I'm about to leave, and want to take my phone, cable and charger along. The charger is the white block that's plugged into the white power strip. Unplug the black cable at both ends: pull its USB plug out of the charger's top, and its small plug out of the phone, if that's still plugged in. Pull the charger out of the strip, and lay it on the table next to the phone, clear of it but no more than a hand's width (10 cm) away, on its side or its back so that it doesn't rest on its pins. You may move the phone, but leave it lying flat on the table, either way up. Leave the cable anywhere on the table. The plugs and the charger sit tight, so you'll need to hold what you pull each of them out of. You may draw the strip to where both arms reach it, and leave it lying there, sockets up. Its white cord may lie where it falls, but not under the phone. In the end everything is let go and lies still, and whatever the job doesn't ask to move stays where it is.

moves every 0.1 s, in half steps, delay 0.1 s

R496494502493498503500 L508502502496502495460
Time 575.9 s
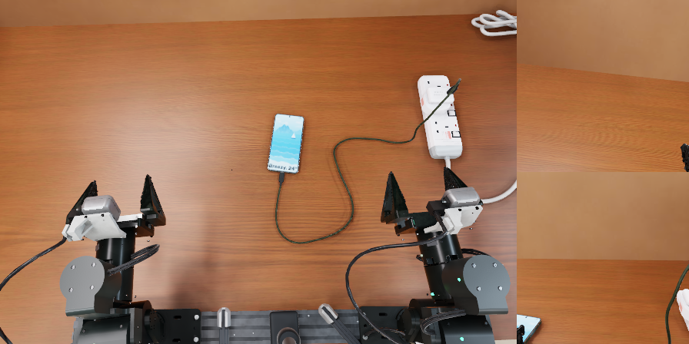C571 R560644302490500599599505510089 L434646301492508599600495508088

R491490504485498505500 L516504508491504492460
R480472514469494509500 L538508518478508482469
R471434520464492513500 L554502526470510477486
R466418538460494516500 L568488534468506476494
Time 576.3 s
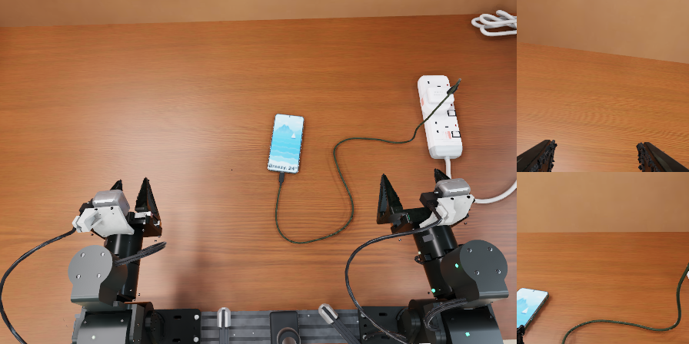C571 R557647303486521597599509513089 L441653303500524597599489502035

R460424551456496515500 L574484540470502477500
R451440569452500513500 L584494543469498481500
R445448579452502511500 L590496545473494486500
R439466589453504509500 L596500542479492492500
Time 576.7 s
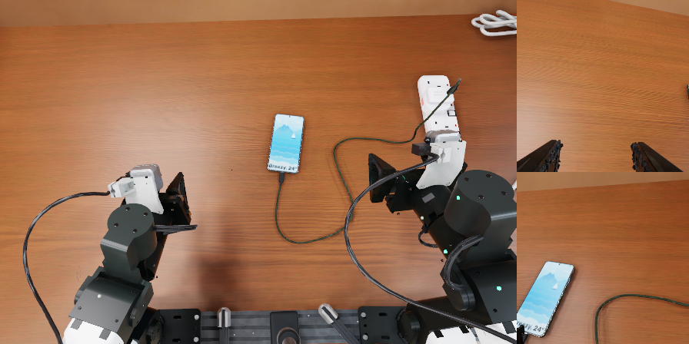C571 R548642312480553582598518512089 L457659307510548587598483498035

R433480595453506504500 L598504538484492495500
R423504596453506500500 L599508529489490498500
R417514599457508497500 L602512524493492500500
R415536591459508494500 L605514516498492503500
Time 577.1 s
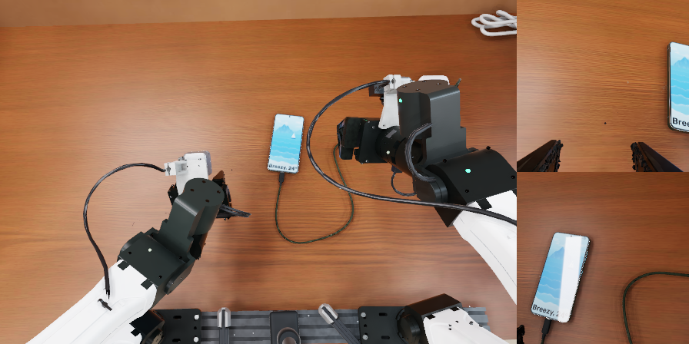C571 R536648325481580557598520506089 L474667309510562578599487498035

R414550584461510491500 L604522509501492505500
R417564571466510487500 L602526501506494506500
R419574565469508486500 L601530495508494507500
R427578552473508483500 L593530489510496506500
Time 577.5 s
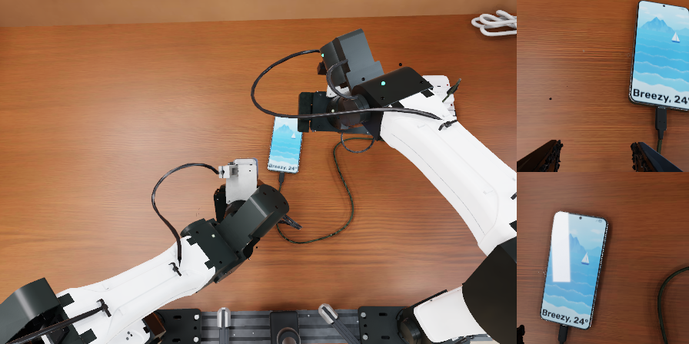C571 R522663335489594532599512500089 L491677306507567574600495495035

R432578543477508484500 L588528485511496504500
R444564531483506485500 L573520488512496503500
R454550526488506488500 L562514491513496501500
R469528524496504491500 L545502499513494498500
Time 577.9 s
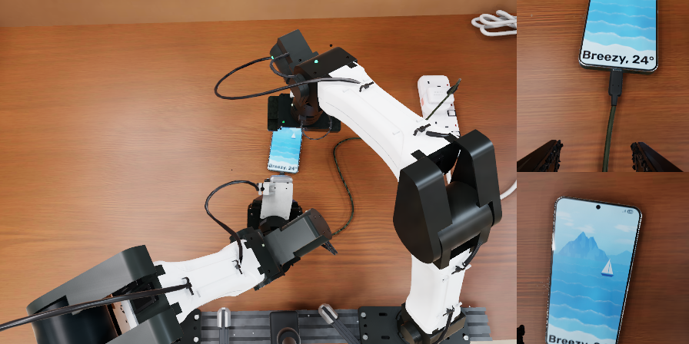C571 R513677338498599516600503497089 L503685301504567574600502493035

R478516522501504494500 L534496502513494498500
R485502517505504496500 L525488508512494496500
R488494516507502497500 L520486510509496496500
R491492515507502497500 L516484512509496496500
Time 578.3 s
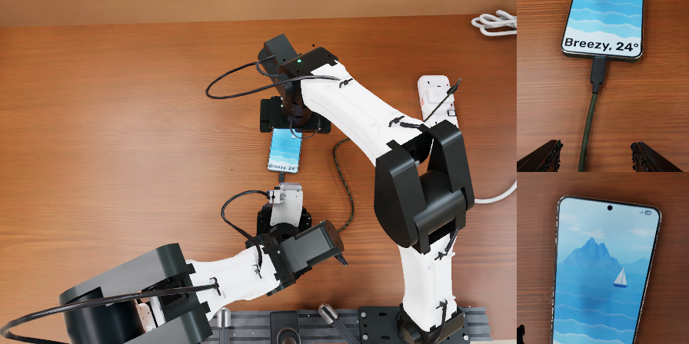C571 R511680339500599514600501495089 L505687300503565576600502494035

R491492515507500497500 L518484513508498495500
R492492514 L519484511508498495500
R492492514 L519484511507498497500
R494494510 L514488508507498497500
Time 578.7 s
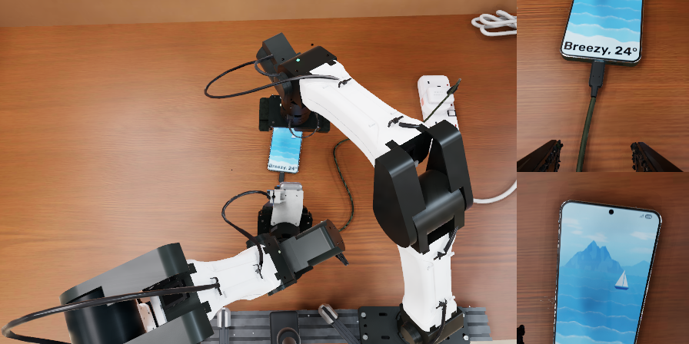C571 R510679340500599516600500496089 L506685301503564577600501495035

R499498506 L509492505
hold
hold
hold
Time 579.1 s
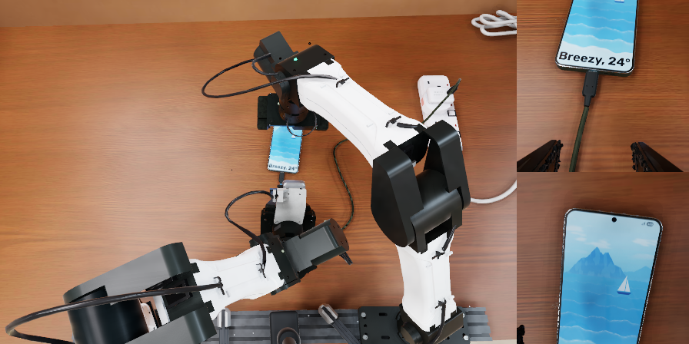C571 R510679341501599517600499495089 L507685302503563578600501496035

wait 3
R497518505499506502500 L496512519500508500500
R495538509499512502500 L492524537500514500500
R495552509497516501500 L477542542495520509500
R497550510500516500500 L462562533489522522500
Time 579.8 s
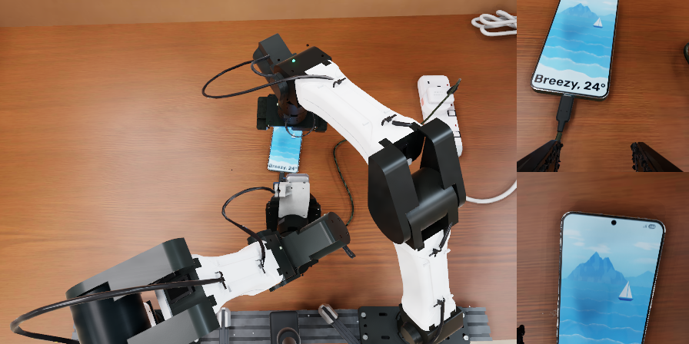C571 R510684342502599516600499491089 L510683308510557581599492493035

R499536506500512500500 L469556516488522521500
R501528503502510501500 L479548508487520518500
R500526500500506500500 L483542509489516514500
R503530495 L483540509491514511500
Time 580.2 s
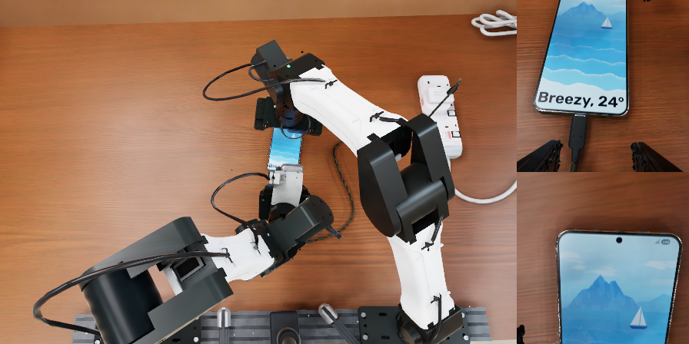C571 R509687344502598517599501486089 L508688313512559580599497487035

R505532491497504498500 L485534505492512509500
R505530491 L485532502492510509500
R507530488 L486532501490508508500
R509534485495500497500 L486532503490506508500
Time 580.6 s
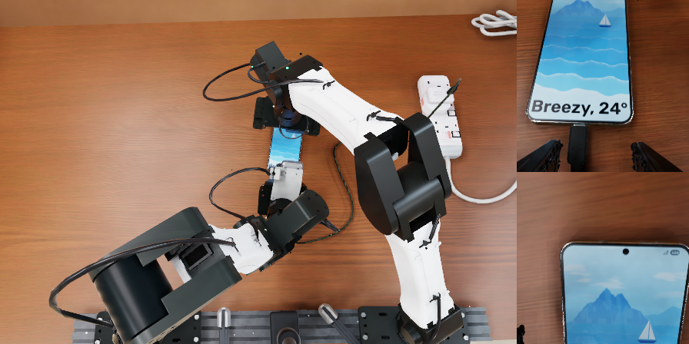C571 R508689344501598518599501485089 L508690314514560579599498485035

R510538483493500496500 L489528507492506505500
R509534485495500497500 L493522508495504504500
R509528485 L495514504495504504500
R509522485 L496510502496504502500
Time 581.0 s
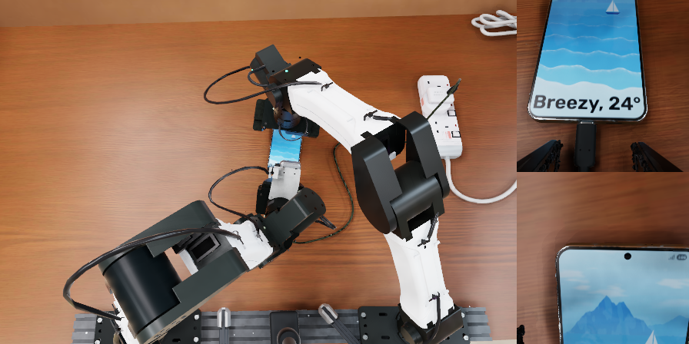C571 R508692344502598518599501484089 L507694315512561578599500484035

R509520485495500497500 L498504503496504502500
R508518486 L496506502496504502500
R508518486 L496506502496504502500
R506516490 L497506501495504501500
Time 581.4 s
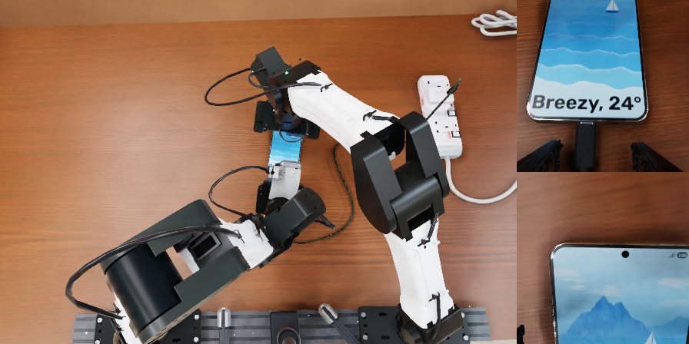C571 R509693343502599517599500484089 L507694316513561578599500484035

R504510493 L498506499
R502504497 L498504499
L499504497
L499504497
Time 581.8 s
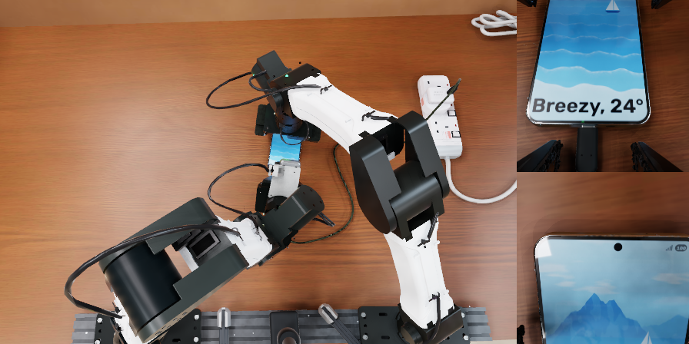C571 R510694342503599516599500484089 L507694316513562577599500483035

L498502496
L497502498
L497502498
L498502496
L498502496
L498502496
R500500500500500500460 L498502496500500500465
R500500500500500500460 L497502498500500500465
R500500500500500500460 L499502497500502500489
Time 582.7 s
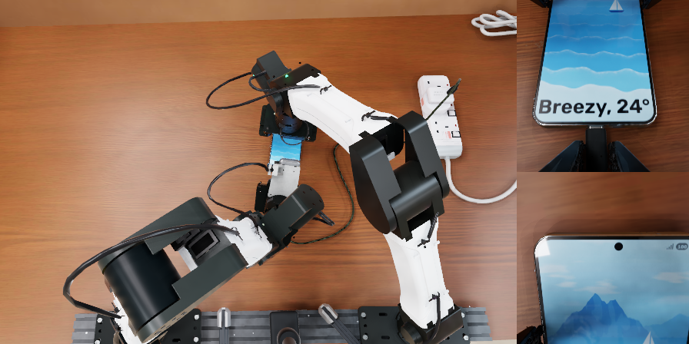C571 R510694342503599516599499485071 L506694316513562577599501483011

R500500500500500500460 L502502497500502500491
R500500500500500500460 L500502496500502500491
L500502496500502500491
L500504496
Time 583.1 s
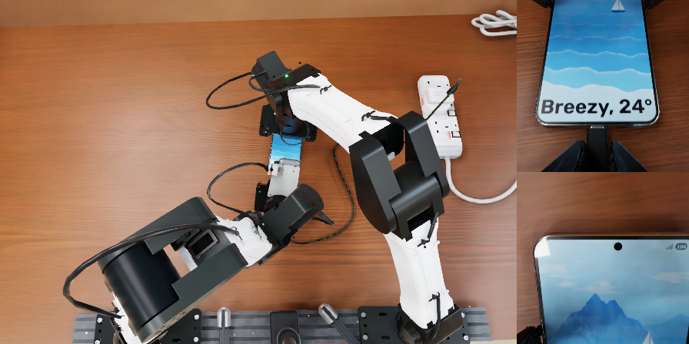C571 R510694342503599516599499485071 L506694316513562577599501483010

L500504496
L500504496
L502504497
L500502493
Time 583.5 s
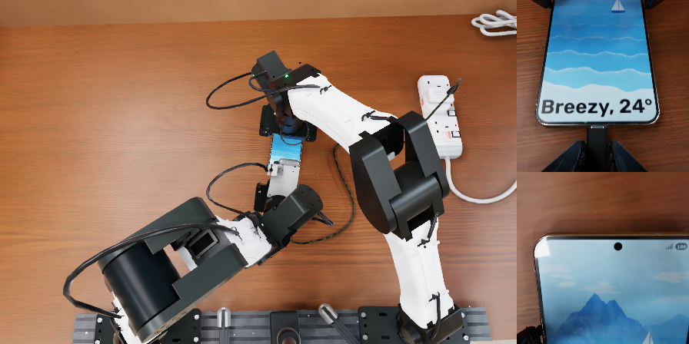C571 R510694342503599516599499485071 L506694316513562577599501483010

L499502490
L496502484
L495502478
L493500470
L494500464
R502500504 L493500458
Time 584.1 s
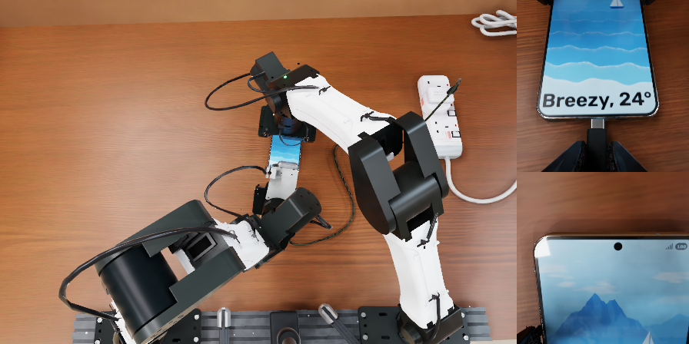C571 R509694342503599516599499485071 L505694314514562577598501482010

R502500504 L490498462
L487498459
L489496461501494498491
L489496472501492498491
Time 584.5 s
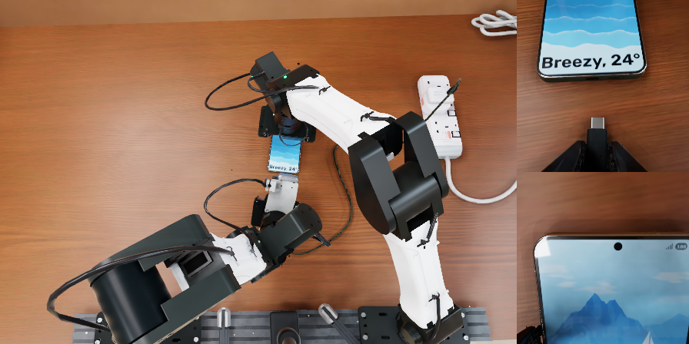C571 R509694342503599516599499485071 L505694306515563576598501480010

L490496478501492498491
L489494479503492499491
L490496478503494499491
L490494482503494499491
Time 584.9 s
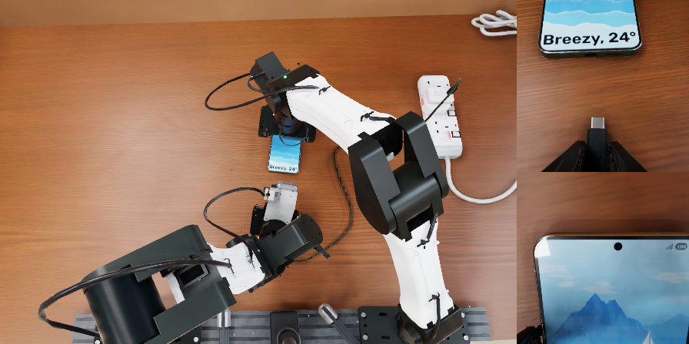C571 R509694342503599516599499485071 L504694302515563576598501480010

L490494485503494499491
L490494482503494499491
L490494482503494499491
L491494488503492499491
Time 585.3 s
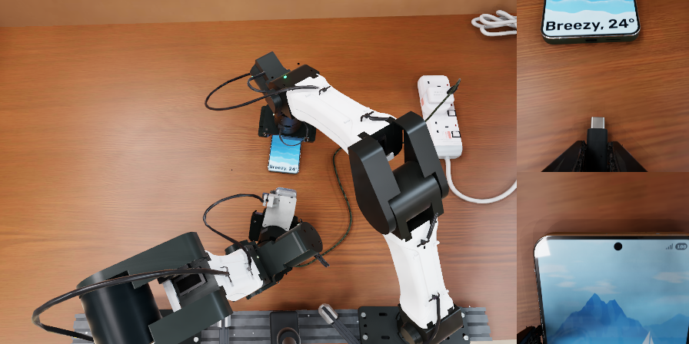C571 R509694342503599516599499485071 L504694300515564576598501480010

L493494496503492499491
L494494499504492498491
L496492500504494498491
L496494500504494500491
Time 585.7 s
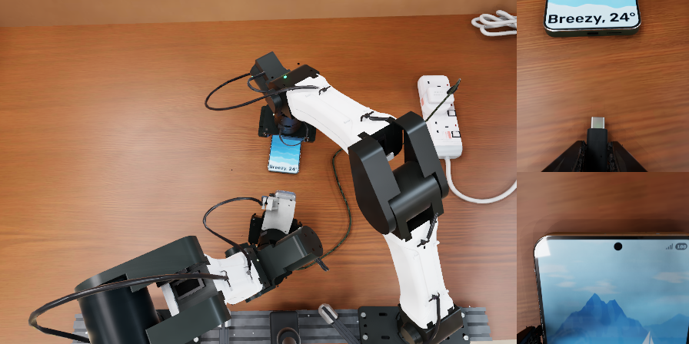C571 R509694342503599516599499485071 L504694299515564576598500481010

L496494500504494500491
L495494501
L496494502
L498494503
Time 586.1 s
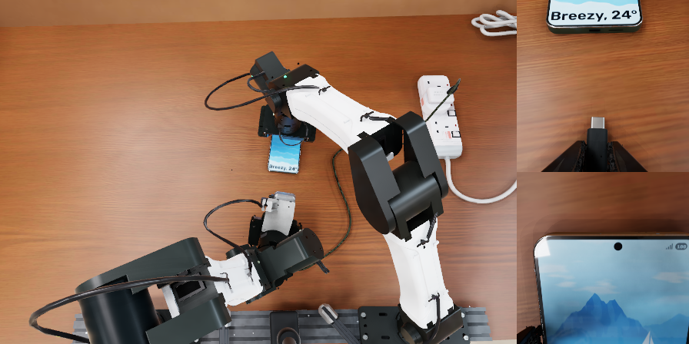C571 R509694342503599516599499485071 L503694298514563576598500482010

L498494503
L500494504
L500494504
L500494504
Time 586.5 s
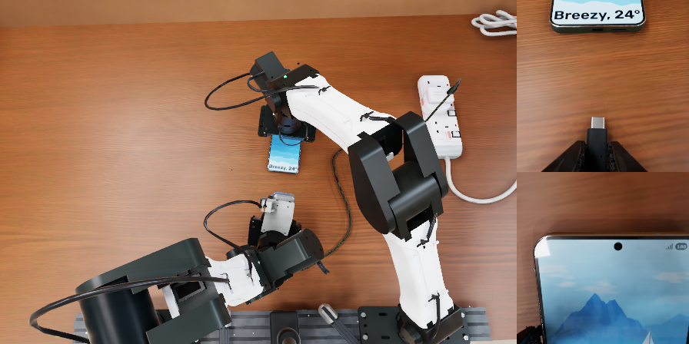C571 R509694342503599516599499485071 L503694298513563576599501483010

L501494505
L502494504
L502494504
R500500500500500500518 L502494504501500498540
R500500500500500500518 L502496504501500498540
R500500500500500500515 L502496504501500498540
R500494500 L503496502501502498540
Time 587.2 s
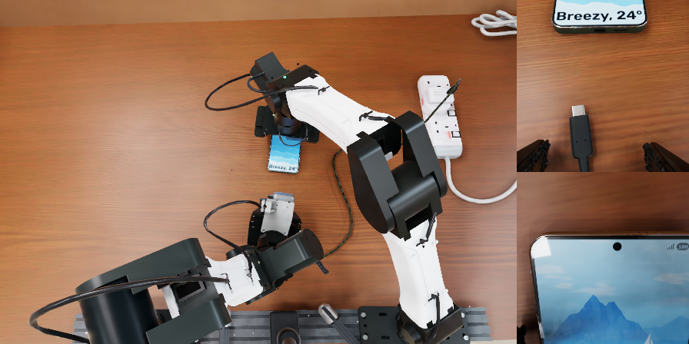C571 R509695342504599515599499485087 L503694298513563577599501483056

R500494500 L503496502501502498532
R500496500 L504498500500502500511
R500496500 L501500498
R500494500
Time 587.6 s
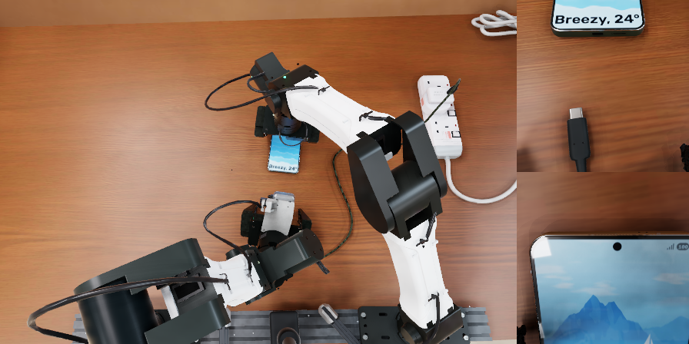C571 R509695342503599516599499485087 L503693299513563577599500483087

R500496500
R500496500
R500496500
R500484500 L500492500
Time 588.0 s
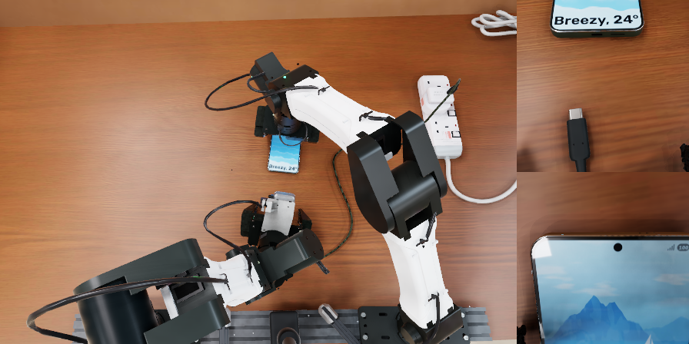C571 R509695342503599516599499485087 L503693299513562577598501482087

R500470500 L501484498
R500438500 L503464499
R497406505 L506448501
R511390504514500504500 L510434506501502494500
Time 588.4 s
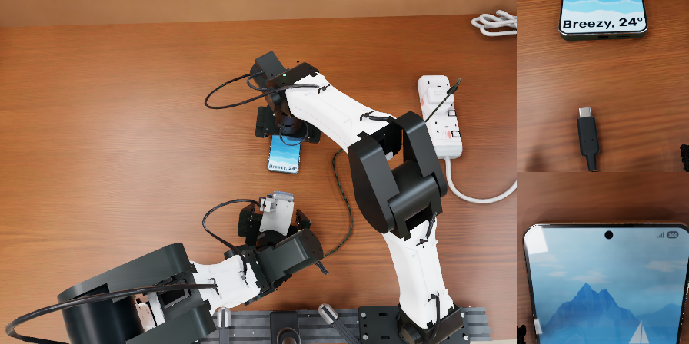C571 R510692340506599511599496485087 L501690298511564576598504482087

R526384499522498506500 L516428512503506490500
R572400473531494502500 L513432517503514490500
R611428455539492498500 L504442521502522492500
R646454436538490490500 L494458522500534496500
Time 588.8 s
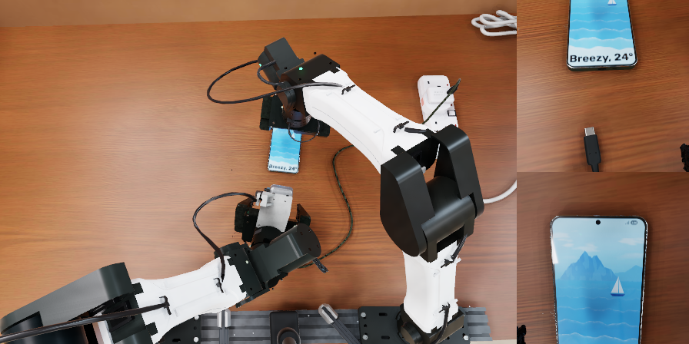C571 R516677338499596528599504487087 L501677300518560578598498478087

R657466429541490487500 L484474518498544499500
R656470428542488485500 L482486515496552502500
R655474425540486484500 L487488511497558501500
R650476425540484484500 L493486508498562499500
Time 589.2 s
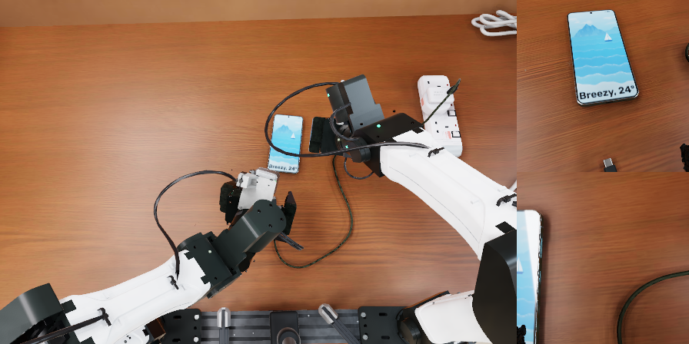C571 R541672328500586552599506490087 L495671306533558575593496463087

R647480423538482483500 L497484505498566499500
R634488433534480486500 L501482503499568497500
R624498446531476488500 L503480499500570496500
R612514477521474492500 L505476499500570493500
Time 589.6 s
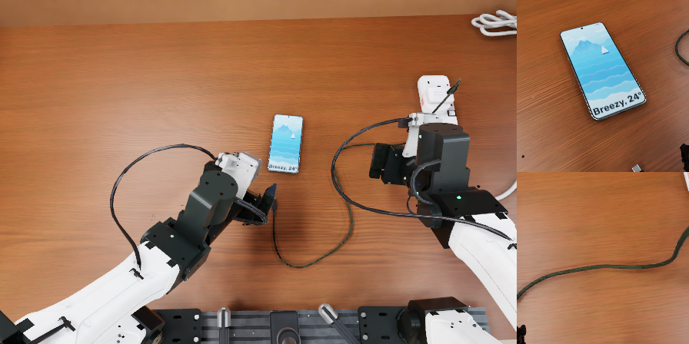C571 R570668319506570571599502489087 L489669310549559565582496442087

R600526500513472494500 L510464503504572489500
R583536529507472497500 L517448510508568484500
R570544542500472500500 L516450512509566485500
R556530550502476501500 L516460505507558485500
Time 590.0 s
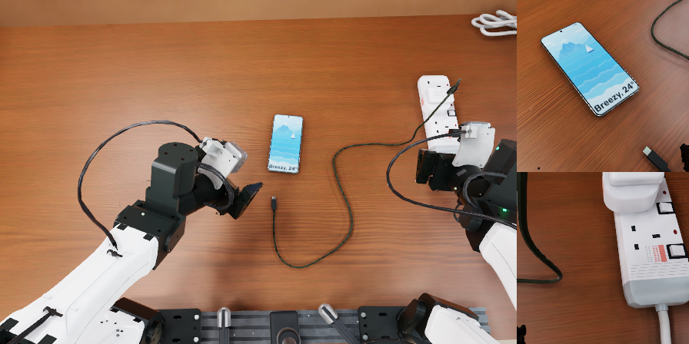C571 R589675321505568573600501493087 L486666312565558549564493424087

R552502557508480498500 L513462506508550486500
R533492546508484498500 L514468504508540486500
R523492532507488500500 L516472505507530488500
R509490520507490500500 L514480504503522490500
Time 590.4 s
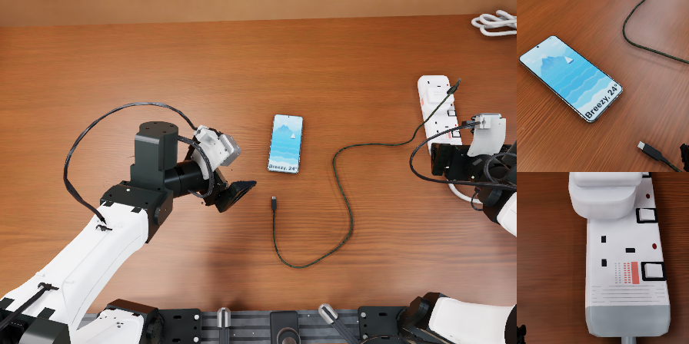C571 R597678327501567574600501498087 L486663313574555538549493413087

R503488514505492499500 L512484503502514492500
R500488512504494500500 L510486506501510491500
R501488510504496500500 L509488508500508493500
R499488509504496500500 L508488507500506493500
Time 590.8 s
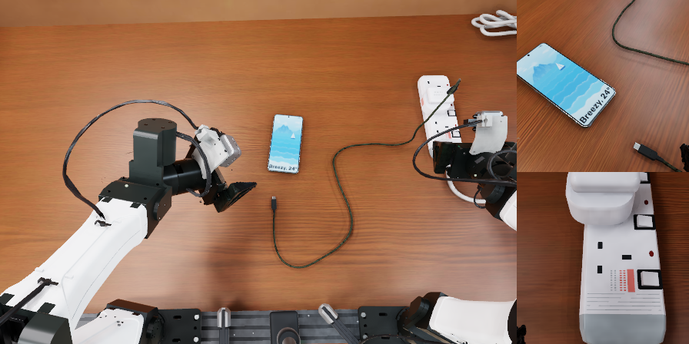C571 R597677328500567574600501499087 L486662312576554535546493411087

R499490509504496500500 L506490506499504495500
R500490507 L503494502
R501494505 L503496502
L500500500
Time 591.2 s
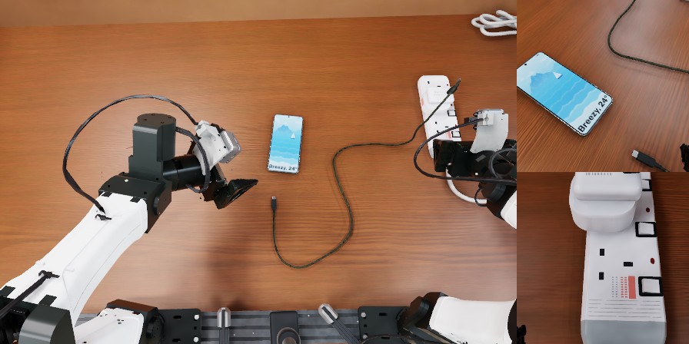C571 R597676329499566575600501501087 L487660313579552533543492410087

hold
hold
hold
R507520516
R511540532
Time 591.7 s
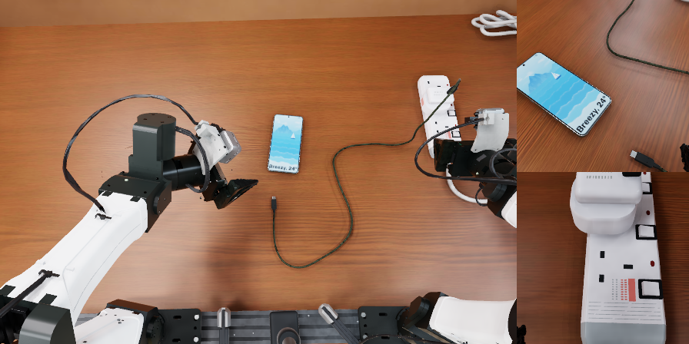C571 R598676330499564577600500501087 L487661313579552533543492410087

R509556536
R503556530
R502538520
R499530518
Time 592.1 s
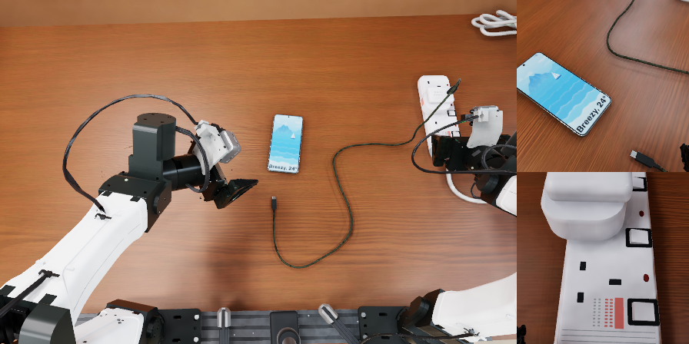C571 R601685336499565576600500501087 L487661313579552533543492410087

R494528517
R492530516
R492524509496504502500
R493520508496504502500
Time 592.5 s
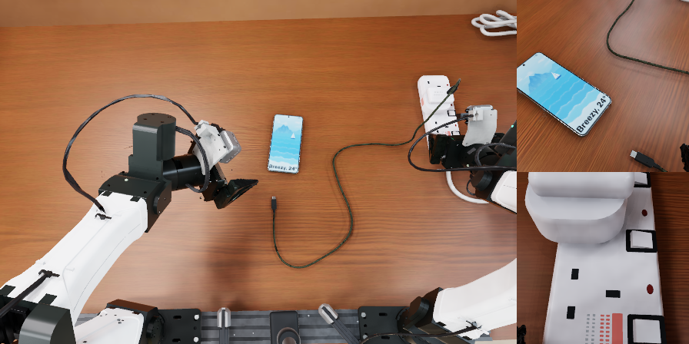C571 R601689338498564576600501502087 L487661313579552533543492410087

R494518510
R494520510
R493522508
R493522508
